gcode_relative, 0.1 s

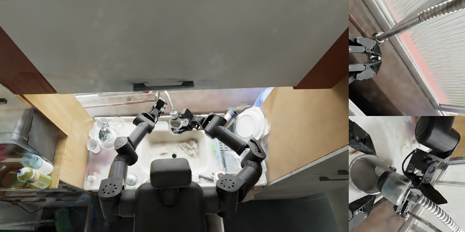R 530 -31 313, 33 71 -62, 91 -42 1, 86. L 753 30 236, 81 -31 -49, -48 -84 -26, 10. Camera -101 -3 1561, 48 -3 -88, -3 -100 1

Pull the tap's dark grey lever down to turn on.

T1 G91 G1 X0.0 Y0.0 Z0.0 A0.0 B0.0 C0.0 S44.2
T2 G91 G1 X-2.4 Y1.7 Z0.1 A-0.7 B-0.7 C0.1 S2.5
